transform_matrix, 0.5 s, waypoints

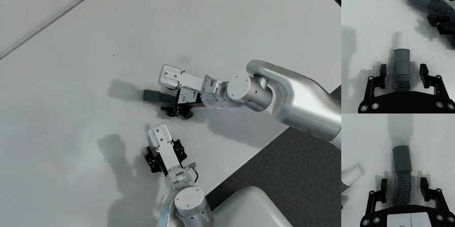R 511 -94 31, 51 44 -74, 65 -76 0, 50. L 424 -5 27, 66 -13 -74, -19 -98 1, 50. Camera 284 71 1101, 18 -13 -98, -58 -81 0
right matrix: 0.563 0.654 0.505 0.511 0.484 -0.756 0.440 -0.094 0.670 -0.003 -0.742 0.031; gripper: 0.050
left matrix: 0.731 -0.190 0.656 0.424 -0.135 -0.982 -0.134 -0.005 0.669 0.009 -0.743 0.027; gripper: 0.050

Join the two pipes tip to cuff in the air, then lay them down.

right matrix: 0.563 0.653 0.507 0.519 0.488 -0.758 0.434 -0.088 0.667 0.004 -0.745 0.023; gripper: 0.008
left matrix: 0.734 -0.187 0.653 0.430 -0.136 -0.982 -0.129 -0.004 0.666 0.005 -0.746 0.022; gripper: 0.009
